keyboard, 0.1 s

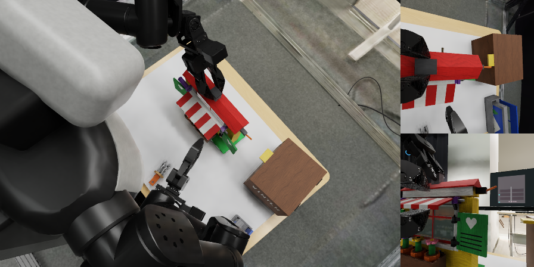R 2 953 215, 52 -3 86, 3 100 2, 29. L 47 882 352, 35 81 -47, -77 -3 -63, 25. Camera 1142, 0 97 25, 100 0 0

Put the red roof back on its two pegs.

L> z17
